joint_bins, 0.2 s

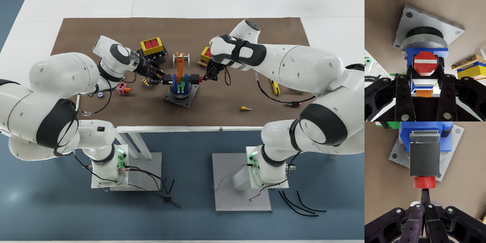R joints 0 -22 34 -148 49 133 -90, 342 -89 129, -3 42 -90, 100 3 -2, 0. L joints -4 -27 -27 -157 -76 127 -66, 336 116 134, 3 -71 -70, 100 5 0, 39. Camera -294 6 982, 42 2 -91, 1 -100 -2

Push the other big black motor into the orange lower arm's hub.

128 128 128 128 128 128 128 0 128 128 128 128 128 128 128 0
